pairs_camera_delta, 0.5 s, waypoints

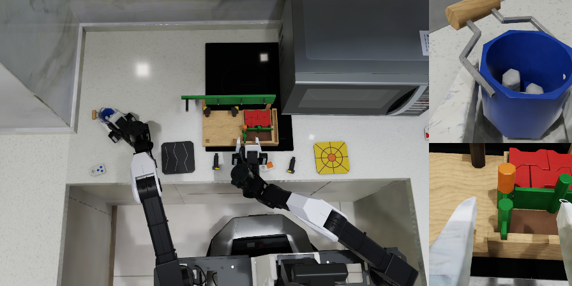R 113 -7 1317, 0 -84 54, 100 -1 -1, 55. L -368 -91 1392, -74 -56 37, 66 -72 23, 50. Camera 1336, 0 -28 -96

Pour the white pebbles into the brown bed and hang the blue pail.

R: position x=+110 y=-12 z=-55 rotation rx=-12.4 ry=+9.2 rz=-0.5 grip=+22 | L: position x=+92 y=+16 z=-68 rotation rx=+3.8 ry=+9.7 rz=+1.4 grip=-42
